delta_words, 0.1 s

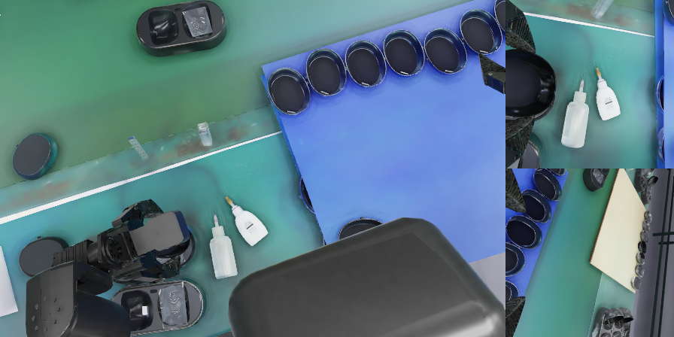R 390 940 368, -52 58 63, 77 1 64, 95. L -146 1073 48, 33 92 19, 36 6 -93, 75. Camera 1168, 0 99 15, 100 0 0

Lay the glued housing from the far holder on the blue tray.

L right 35 down 1 away 13 tipaway 2 ccw 1 tipright 4 close 41
